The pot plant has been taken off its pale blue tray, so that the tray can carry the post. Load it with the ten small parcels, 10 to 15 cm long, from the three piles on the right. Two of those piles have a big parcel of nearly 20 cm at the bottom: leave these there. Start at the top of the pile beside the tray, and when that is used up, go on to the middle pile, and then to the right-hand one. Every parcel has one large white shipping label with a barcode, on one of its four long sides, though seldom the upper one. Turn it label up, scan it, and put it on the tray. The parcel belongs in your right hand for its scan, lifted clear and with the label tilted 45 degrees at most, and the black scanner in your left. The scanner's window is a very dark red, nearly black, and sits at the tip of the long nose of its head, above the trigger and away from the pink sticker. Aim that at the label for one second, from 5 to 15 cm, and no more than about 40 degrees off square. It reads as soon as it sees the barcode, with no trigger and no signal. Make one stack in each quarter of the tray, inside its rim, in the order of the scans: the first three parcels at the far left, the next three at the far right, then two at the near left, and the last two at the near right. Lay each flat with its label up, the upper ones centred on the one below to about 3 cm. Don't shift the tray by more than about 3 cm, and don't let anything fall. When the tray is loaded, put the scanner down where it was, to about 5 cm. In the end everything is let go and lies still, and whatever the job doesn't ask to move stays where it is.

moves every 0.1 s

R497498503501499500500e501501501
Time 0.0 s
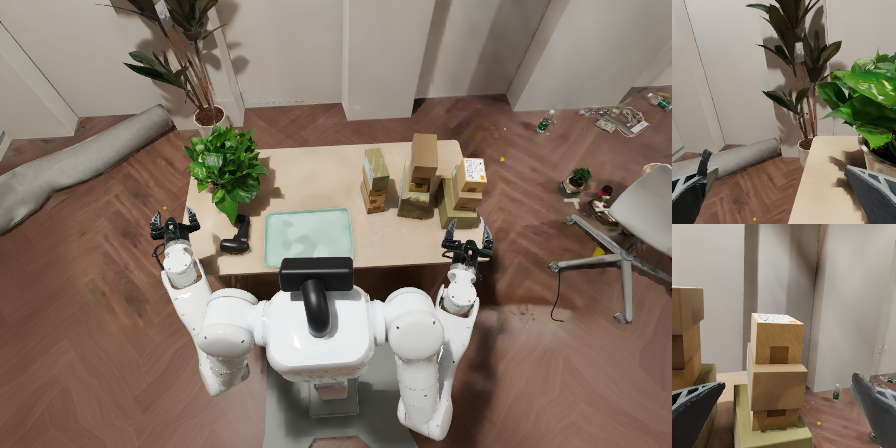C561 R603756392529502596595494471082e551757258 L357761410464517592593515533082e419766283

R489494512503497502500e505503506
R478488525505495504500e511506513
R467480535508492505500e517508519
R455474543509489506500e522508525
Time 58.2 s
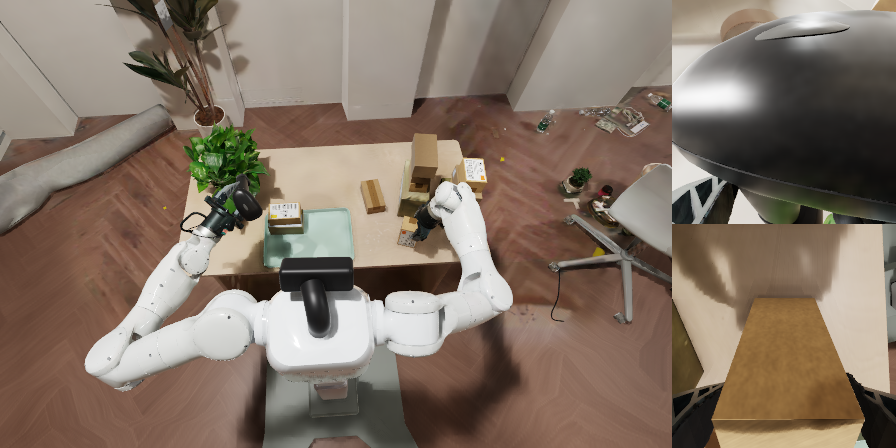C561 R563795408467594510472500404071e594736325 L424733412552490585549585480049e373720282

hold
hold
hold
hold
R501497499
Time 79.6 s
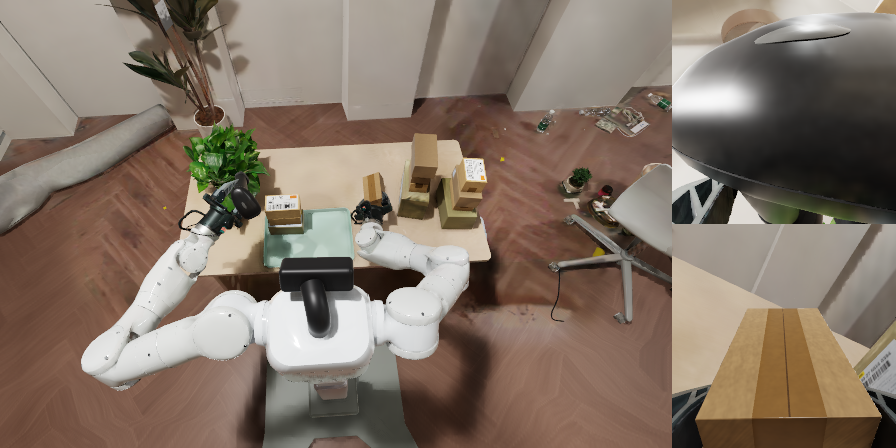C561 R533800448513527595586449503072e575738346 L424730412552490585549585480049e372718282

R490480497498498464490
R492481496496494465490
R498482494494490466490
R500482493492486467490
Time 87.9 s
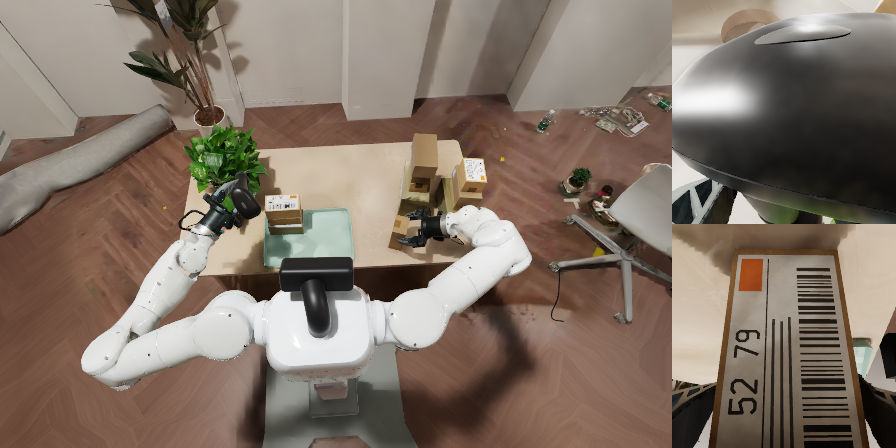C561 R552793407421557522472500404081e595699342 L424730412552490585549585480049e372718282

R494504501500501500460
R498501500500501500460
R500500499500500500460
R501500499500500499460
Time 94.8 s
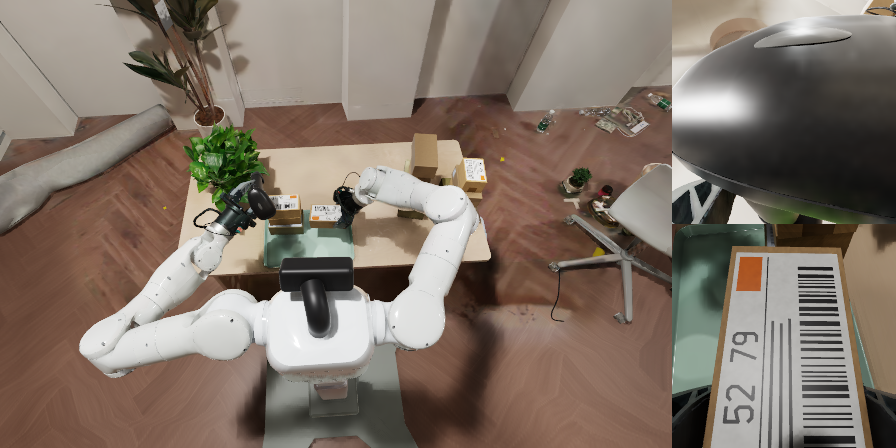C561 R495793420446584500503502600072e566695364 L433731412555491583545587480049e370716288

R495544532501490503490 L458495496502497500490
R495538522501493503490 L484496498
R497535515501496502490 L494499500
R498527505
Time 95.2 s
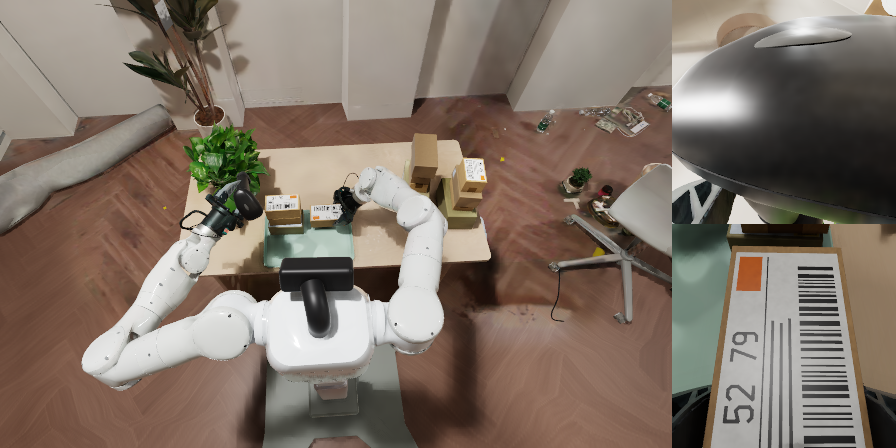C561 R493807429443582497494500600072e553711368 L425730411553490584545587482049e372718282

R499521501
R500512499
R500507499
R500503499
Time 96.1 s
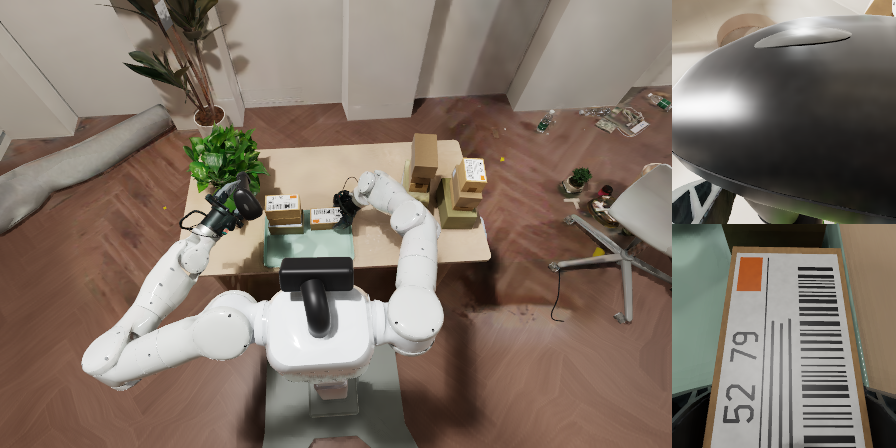C561 R493811428443582496494501600076e550715367 L425730411553490584545587482049e372718282

R500500500501500500509
hold
R502500500
R502499501
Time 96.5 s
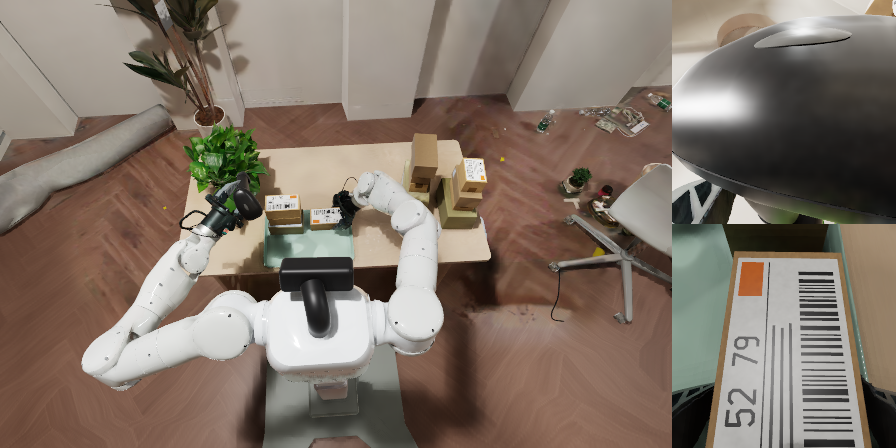C561 R492811428443582497494500600081e550715367 L425730411553490584545587482049e372718282

hold
R503497501
R505494501
R510486501
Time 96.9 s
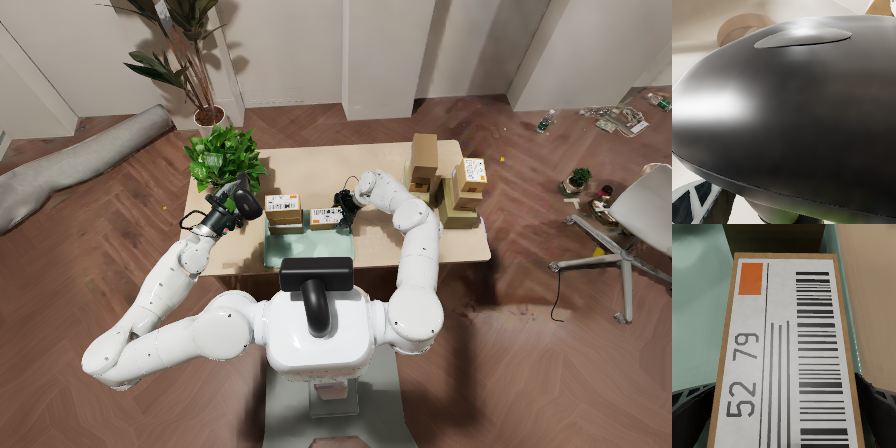C561 R494809429443582497494500600081e553713367 L425730411553490584545587482049e372718282

R515480500
R522473501502506501500
R526470500504510502500
R532468499508518504500
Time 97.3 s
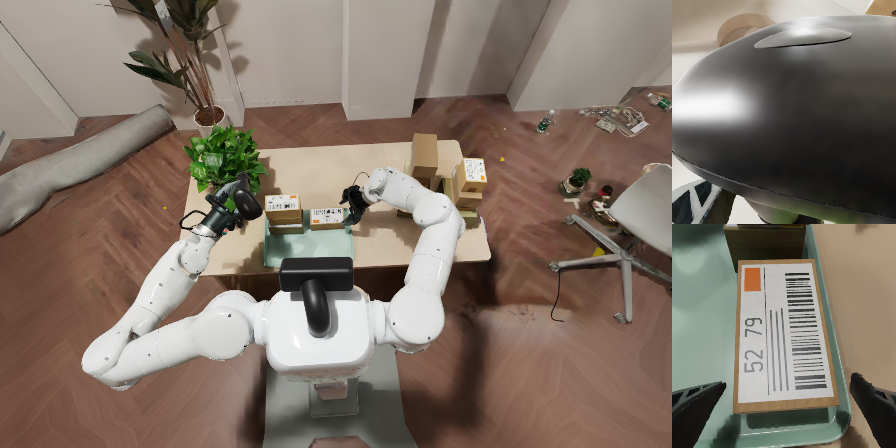C561 R503800429442581507505495600081e566703363 L425730411553490584545587482049e372718282

R535468499511525506500
R537467497514529510500
R537467499517532512500
R538469498518533513500
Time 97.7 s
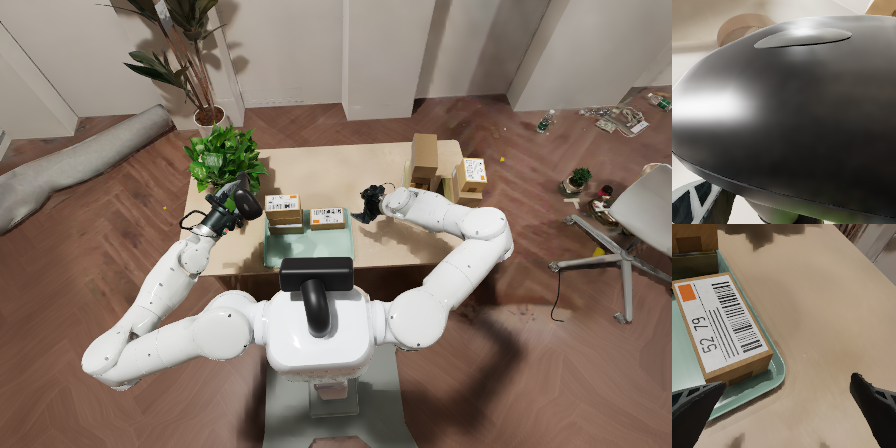C561 R518787431445566551548476584081e589698348 L425730411553490584545587482049e372718282

R538469498520533514500e540516450
R538470498520533515500e529520457
R540474496518532515500
R541473495516529514500
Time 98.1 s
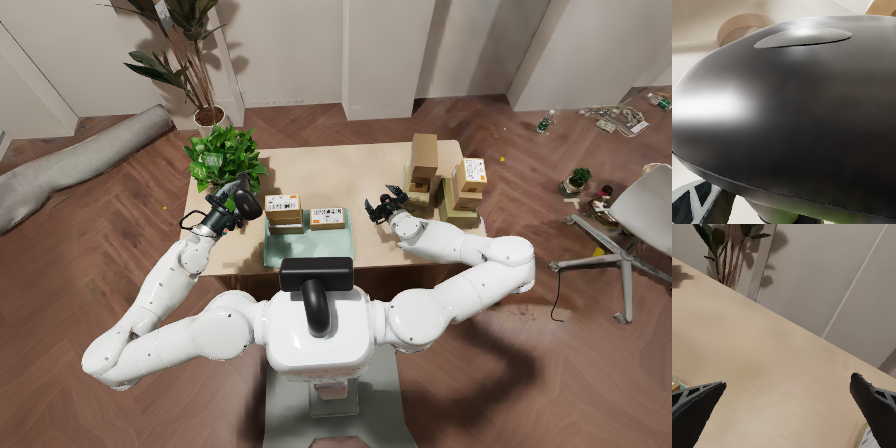C561 R533774433465539585583470548081e600703333 L425730411553490584545587482049e372718282

R542472494514526514500
R543470493511522514500
R543469492508518513500
R546466491504512513500
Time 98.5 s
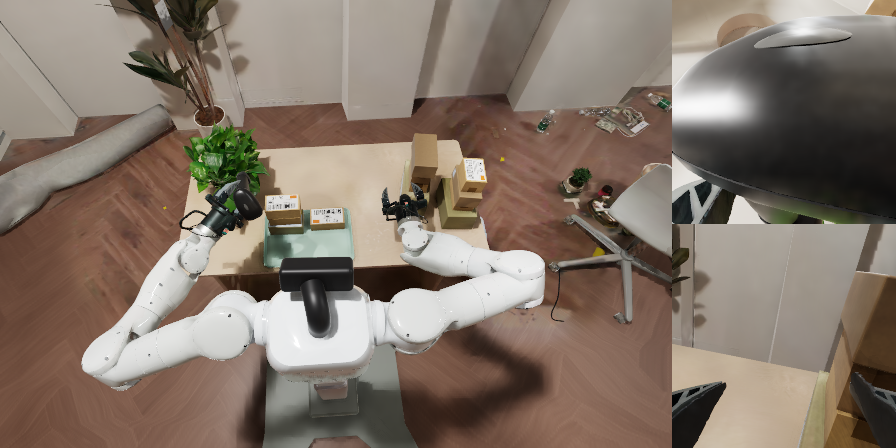C561 R552760431491518598598485512081e605704322 L425730411553490584545587482049e372718282

R546465490502508513500
R545463490501505512500
R539467489500501511500
R531475492500500507500
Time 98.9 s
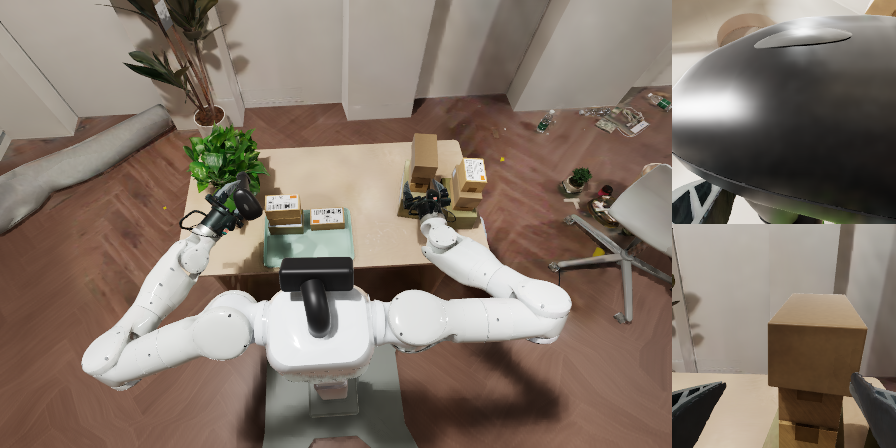C561 R566749427491518598600500509081e609702305 L425730411553490584545587482049e372718282

R522482495500500505500
R509490498
R504495499
hold
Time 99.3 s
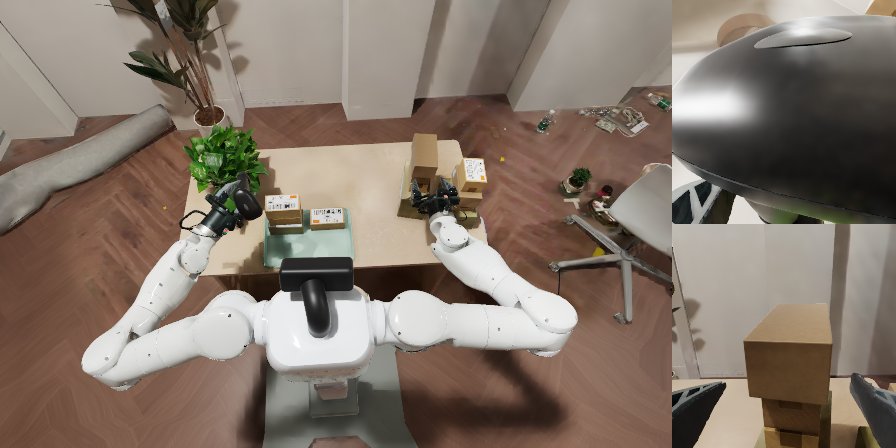C561 R571745426491517598600504509081e609702298 L425730411553490584545587482049e372718282

hold
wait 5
R500501510501501500500
R500503519
R500505522
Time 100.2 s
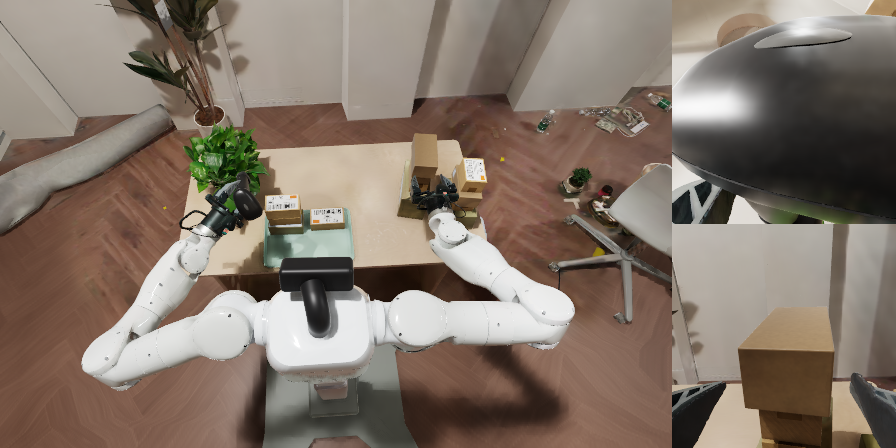C561 R572745431492516598600504508081e609702303 L425730411553490584545587482049e372718282

R501505520500501499500
R500504517
R500504515
R498503510
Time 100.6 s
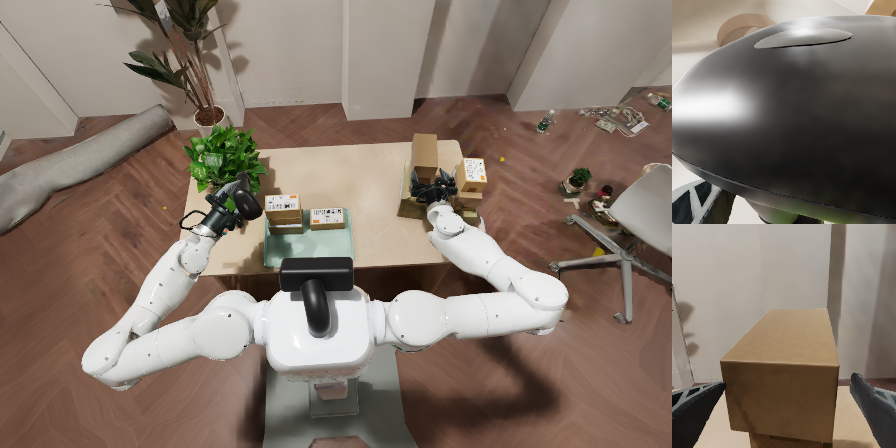C561 R572746437492516598600503507081e608702310 L425730411553490584545587482049e372718282

R494502505
R492502503
R492502502
R493503503
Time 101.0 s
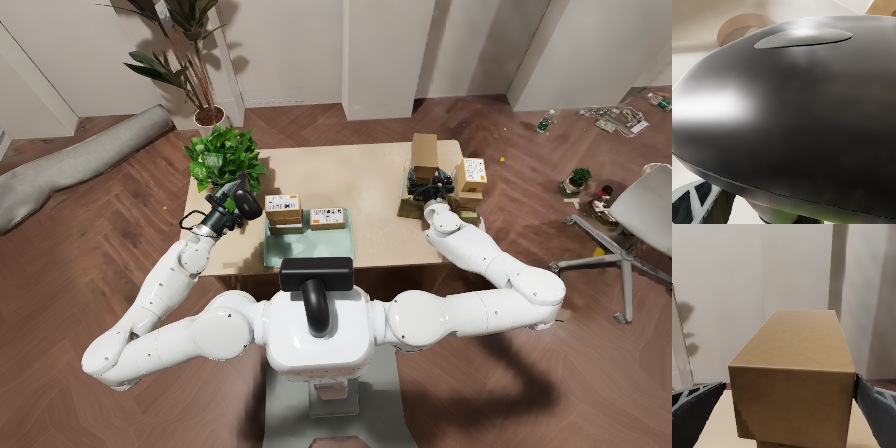C561 R570746438493516598600503507081e608701313 L425730411553490584545587482049e372718282

R495503504500501500500
R498504507500502499500
R499504509499503499500
R500504509499505499500
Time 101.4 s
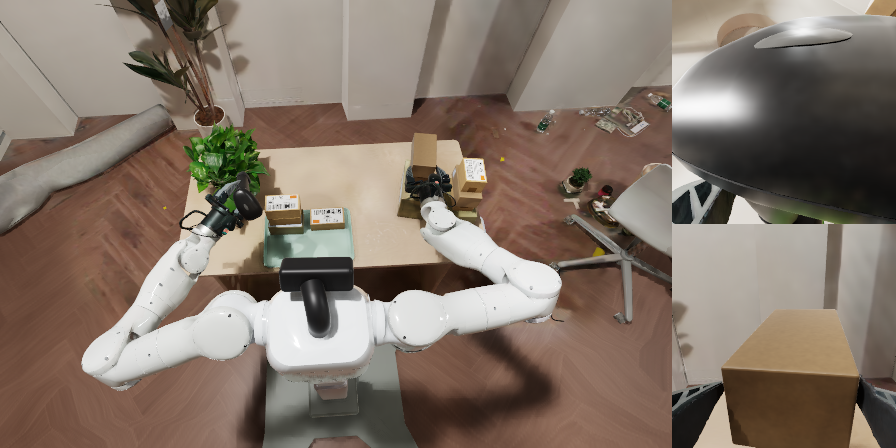C561 R569747441496516599600503504081e607701316 L425730411553490584545587482049e372718282

R501503508500506499500
R499503505500503500500
R499503502
hold
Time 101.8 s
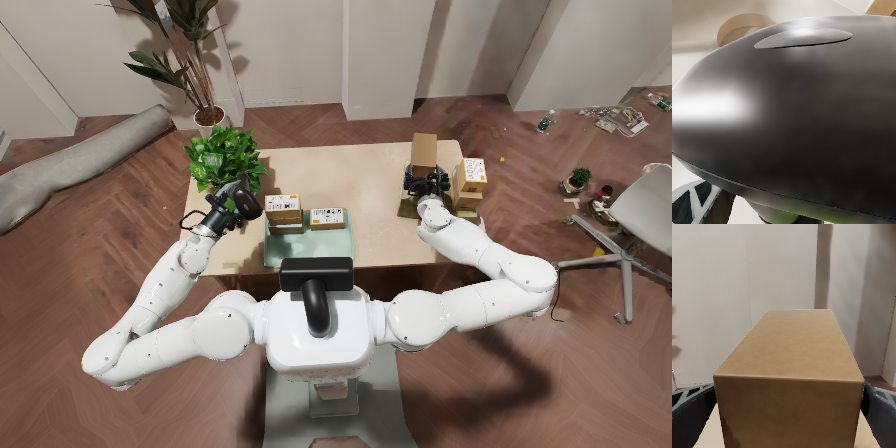C561 R570748443501516599600502499081e606701320 L425730411553490584545587482049e372718282

hold
hold
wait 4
R500500501500501499500
R500500503500502499500
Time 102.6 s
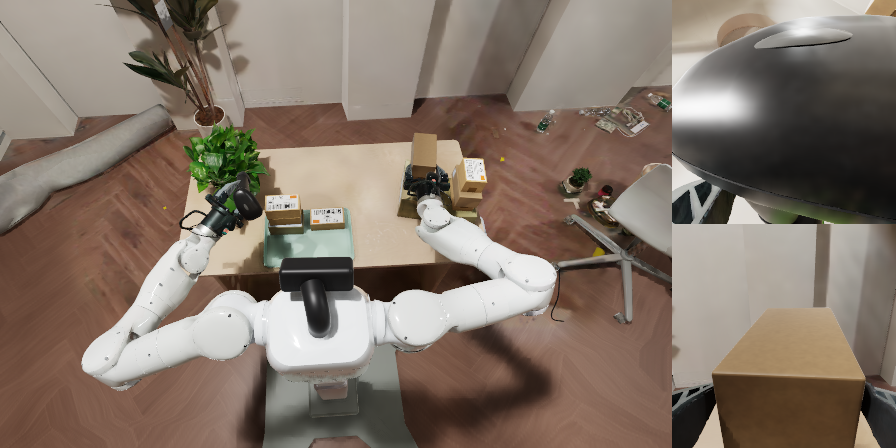C561 R569748443502516599600502498081e606701321 L425730411553490584545587482049e372718282

R501501507500505499500
R502502509500507499500
R500502510500507499500
R500502510500506499500
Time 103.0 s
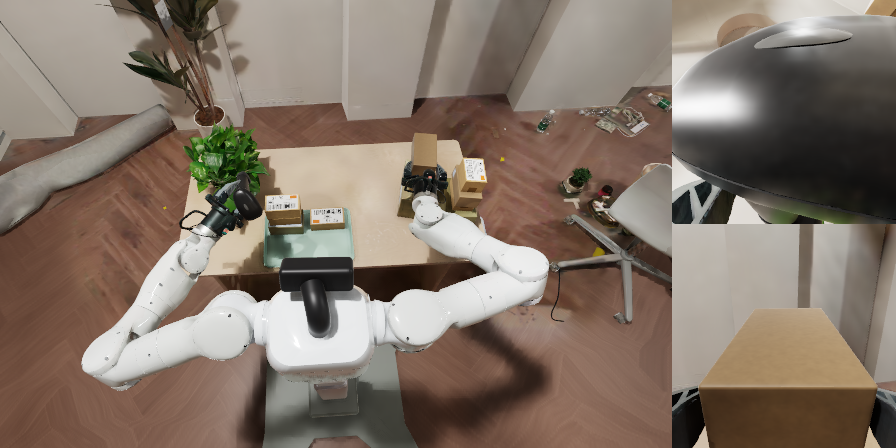C561 R571748446510516598599501490081e604702326 L425730411553490584545587482049e372718282

R499501508500504499500
R500501506500503499500
R501501503500502499460
R500500501500501500460
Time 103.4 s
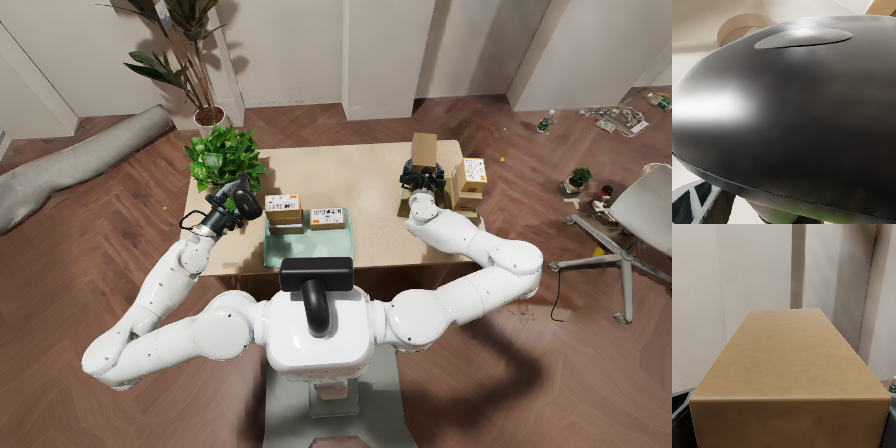C561 R570749449515516598599500485074e602702330 L425730411553490584545587482049e372718282

R500500500500501500460
R500500500500501500460
R500500500500500500460
R500500500500500500460
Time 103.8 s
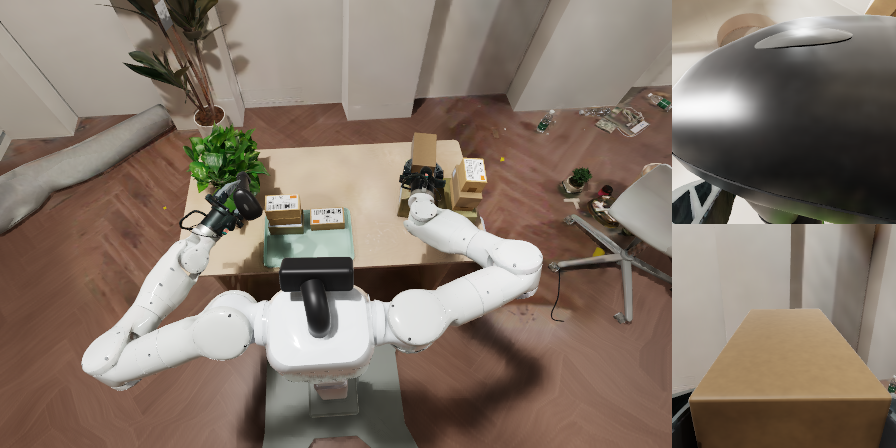C561 R570749449515516598599500485072e602702330 L425730411553490584545587482049e372718282

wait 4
R500496499
R500493499
R494487497499500493490
R488481495499499487490
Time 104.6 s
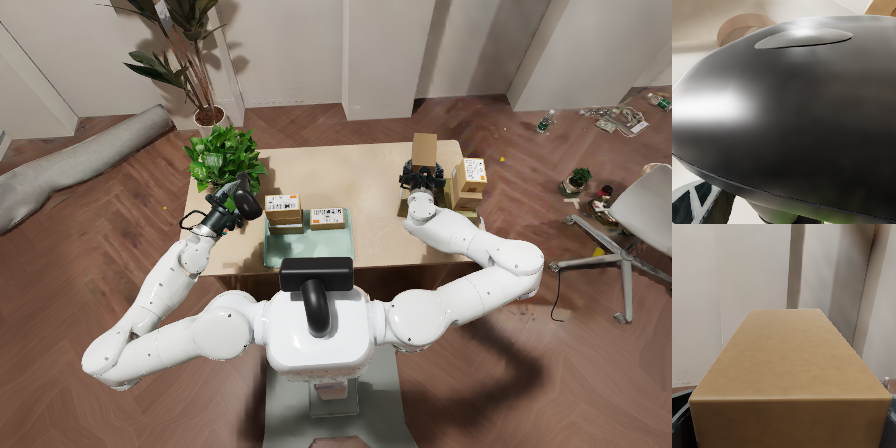C561 R569747447517517597598492484072e602701330 L425730411553490584545587482049e372718282

R475481491497495480490
R469485487494493474490
R465493484491488472490
R466498483489484472490
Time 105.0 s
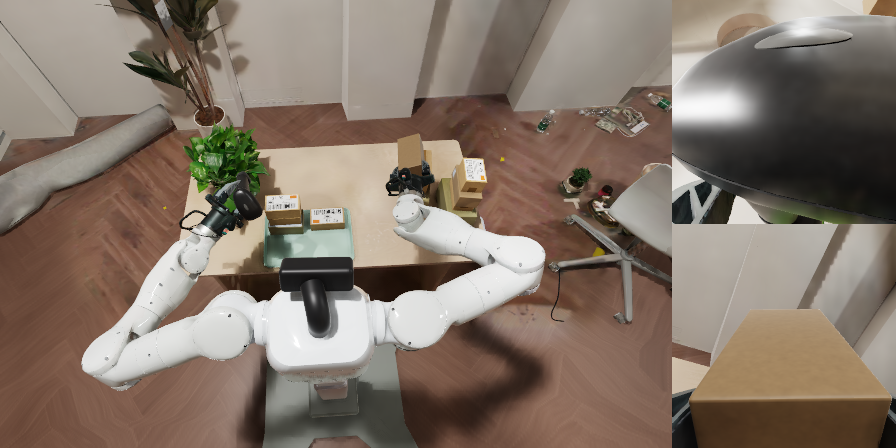C561 R559744442513521597591460496072e602698331 L425730411553490584545587482049e372718282

R472507481485482476490
R478511481482481479490
R483515481480481483490
R486518481479482486490
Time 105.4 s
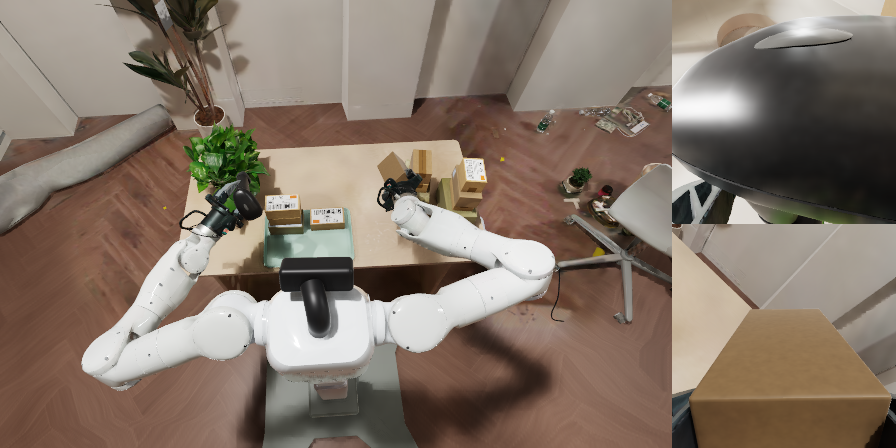C561 R548753432495550586567437541072e603694327 L425730411553490584545587482049e372718282

R490521481476483487490
R492523481474483488490
R493523483474485488490e490484518
R495525482472486488490e483480528
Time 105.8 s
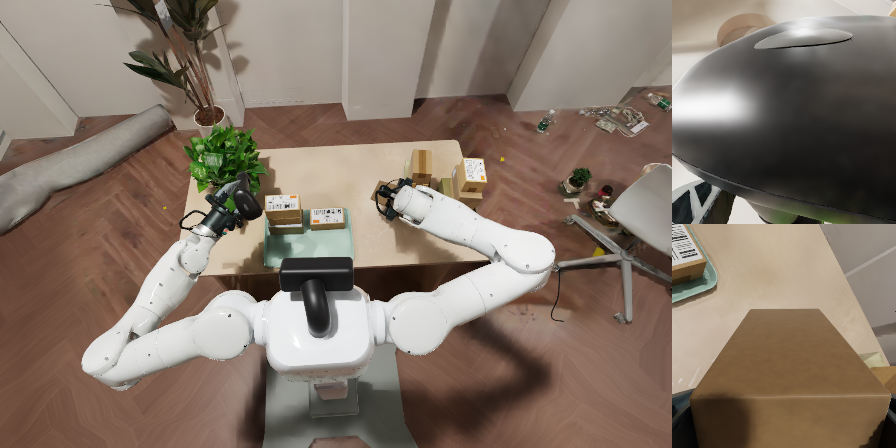C561 R545764423489578561545449573072e602689329 L425730411553490584545587482049e372718282

R494526481472487487490
R498526481472488485490
R498525481473489483490
R500524481475489482490
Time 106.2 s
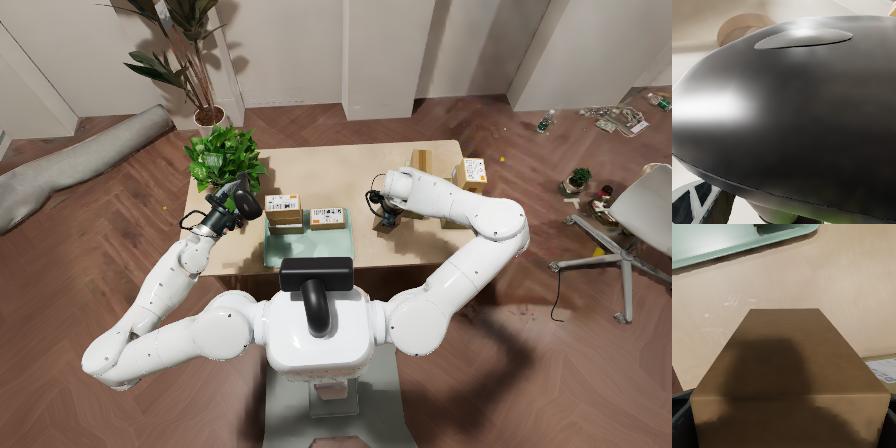C561 R543777411501599517521483596072e587679346 L425730411553490584545587482049e372718282

R499525484480491484490
R500527487485493486490e454495532
R500524492491495492490e468500521
R501519497496497496490
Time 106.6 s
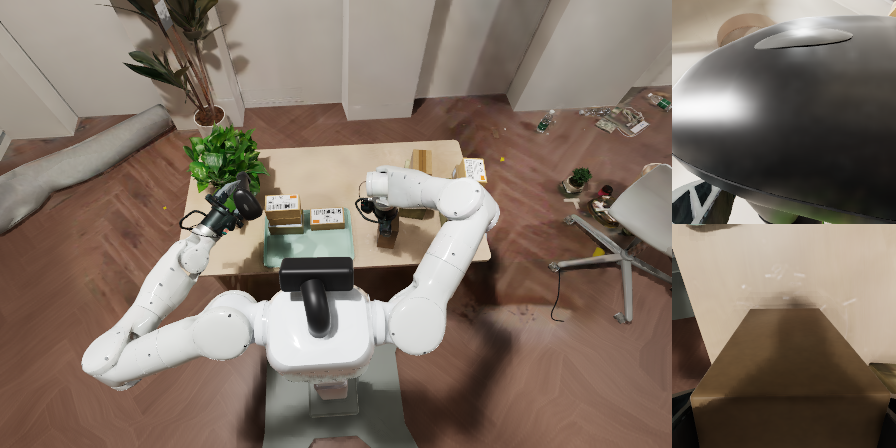C561 R543787407516599499511499599072e572677357 L425730411553490584545587482049e372718282

R502512499
R501508499
R501503500
hold
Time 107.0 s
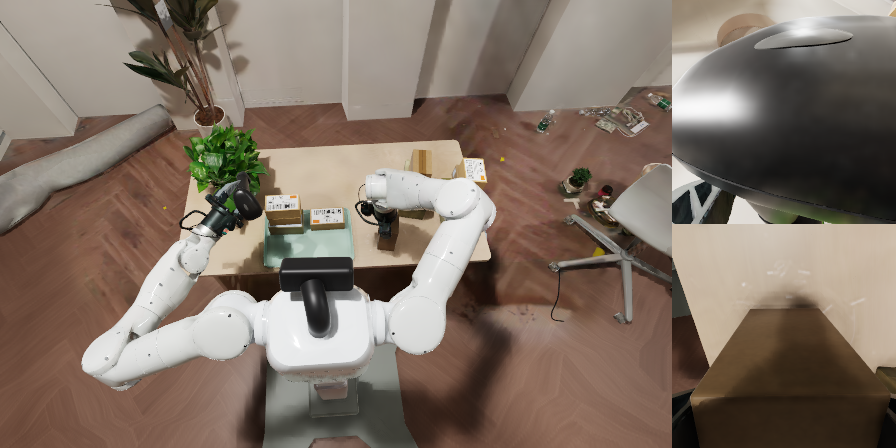C561 R543790406516599499510500599072e571679359 L425730411553490584545587482049e372718282

hold
hold
R500499501500500499514
R500499501500500499510
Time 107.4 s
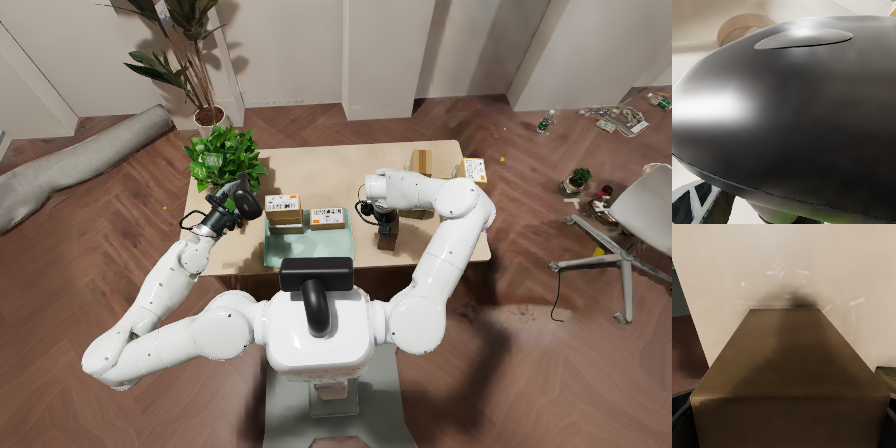C561 R543790407517599499510499599076e570679359 L425730411553490584545587482049e372718282

R500500500500500500508
hold
hold
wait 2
R500497500
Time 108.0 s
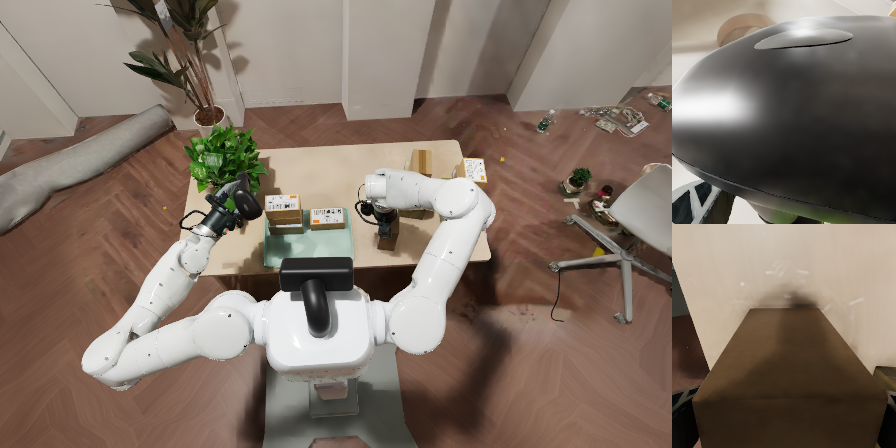C561 R543790407517599499510500599081e570678359 L425730411553490584545587482049e372718282

R499494500
R498486501
R497481501
R497476502501497499500
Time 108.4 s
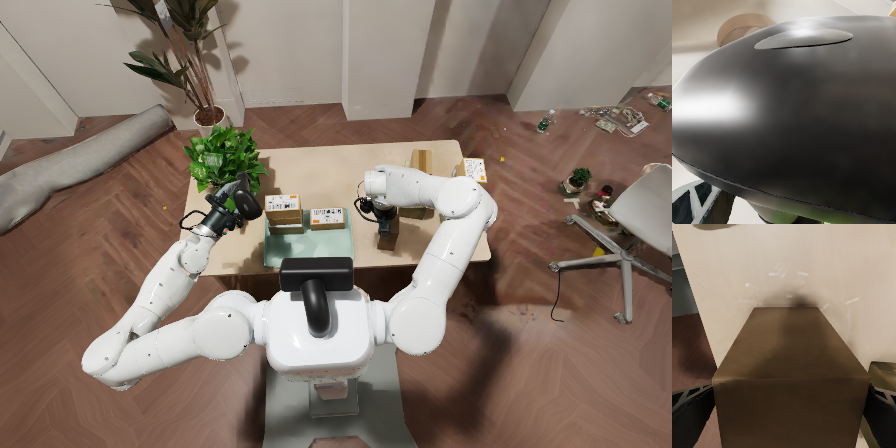C561 R542784406517599498510500600081e570675357 L425730411553490584545587482049e372718282

R497475502501494499500e493477493
R500477504504483498500e495474490
R504478504506474497500
R506483502508466497500
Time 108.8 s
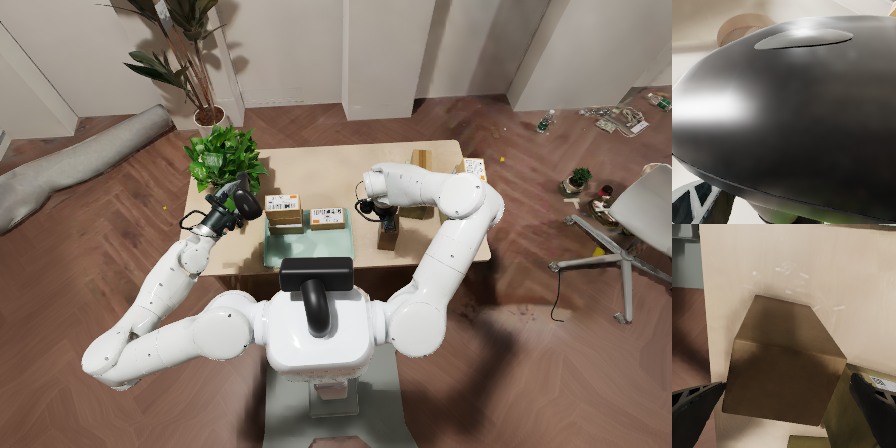C561 R542776408518598510480494598081e571666352 L425730411553490584545587482049e372718282

R509486502511461498500
R511490499512461501500
R511491499513461503500
R512494498514462504500
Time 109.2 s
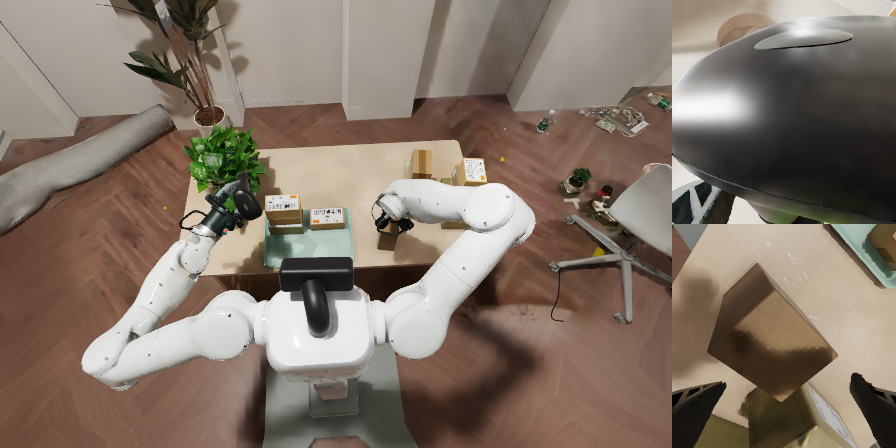C561 R546773409503594535428478566081e581661340 L425730411553490584545587482049e372718282

R513497496514463504500
R514500495514465505500
R513501496514466505500e532516464
R514503496515467504500e527519471
